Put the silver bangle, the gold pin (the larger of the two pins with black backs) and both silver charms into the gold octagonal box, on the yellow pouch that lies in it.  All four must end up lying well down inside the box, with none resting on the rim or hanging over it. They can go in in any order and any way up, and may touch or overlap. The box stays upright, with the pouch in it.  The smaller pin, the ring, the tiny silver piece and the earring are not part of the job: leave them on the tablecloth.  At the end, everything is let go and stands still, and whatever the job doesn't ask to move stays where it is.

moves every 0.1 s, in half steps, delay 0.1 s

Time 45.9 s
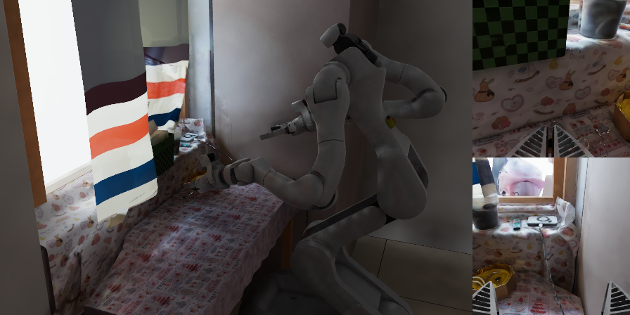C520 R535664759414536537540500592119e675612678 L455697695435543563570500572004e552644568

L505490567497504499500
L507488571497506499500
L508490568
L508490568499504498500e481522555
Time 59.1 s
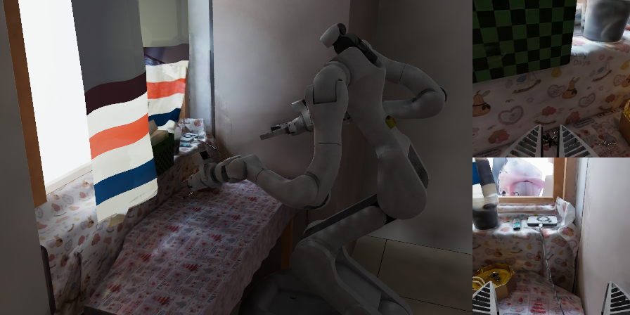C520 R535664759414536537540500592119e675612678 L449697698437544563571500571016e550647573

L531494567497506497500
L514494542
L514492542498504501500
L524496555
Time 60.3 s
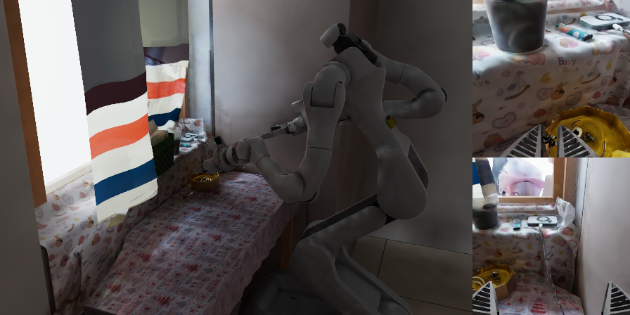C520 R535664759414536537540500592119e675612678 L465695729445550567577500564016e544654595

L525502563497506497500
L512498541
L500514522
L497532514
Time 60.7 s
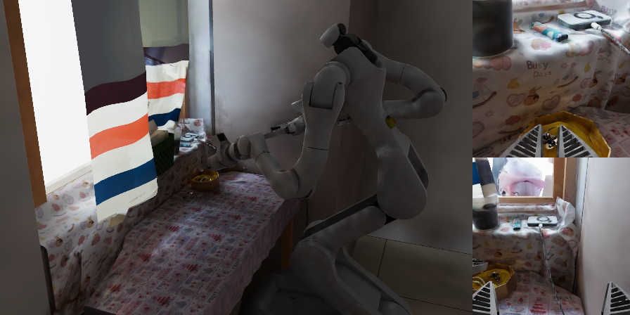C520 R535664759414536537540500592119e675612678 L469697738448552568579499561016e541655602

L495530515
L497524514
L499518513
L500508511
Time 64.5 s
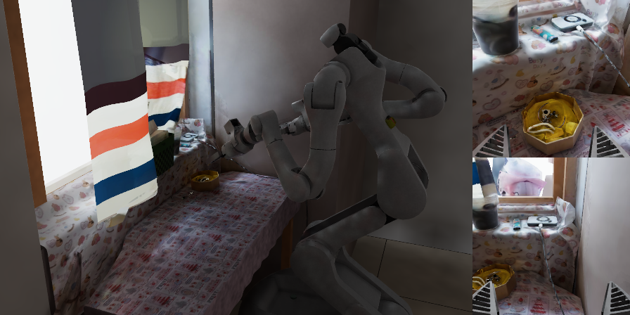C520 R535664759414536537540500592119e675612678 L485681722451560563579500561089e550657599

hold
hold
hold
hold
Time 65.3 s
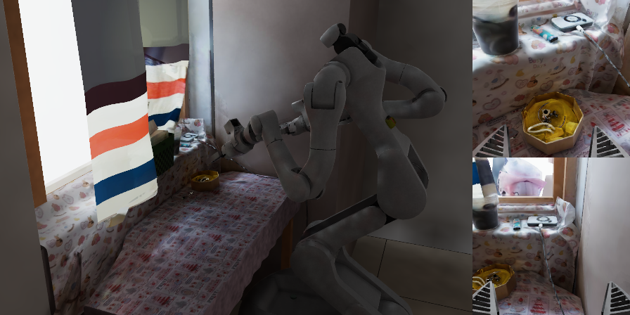C520 R535664759414536537540500592119e675612678 L485681722451560563579500561089e550657599

hold
hold
hold
hold
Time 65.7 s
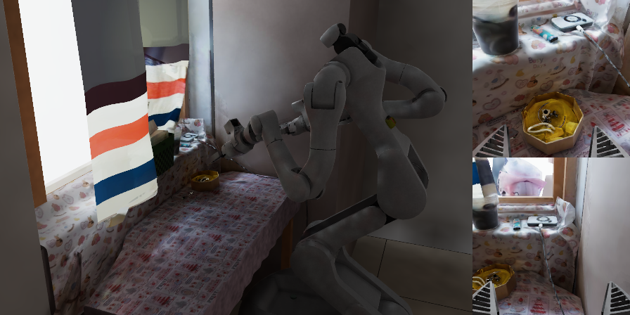C520 R535664759414536537540500592119e675612678 L485681722451560563579500561089e550657599

done
